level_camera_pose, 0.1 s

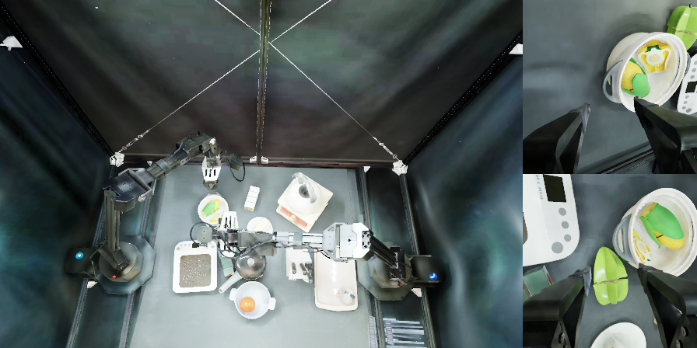R -117 1151 314, -43 83 34, 5 -36 93, 46. L -159 1137 483, 2 92 -38, 6 -38 -92, 43. Camera 1225, 2 90 43, 100 -2 0
R471788328457583534505464593046 L460784371502592462506462408043

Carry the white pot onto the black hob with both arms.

R469786329455583533506465594044 L461784370502592462505462408044
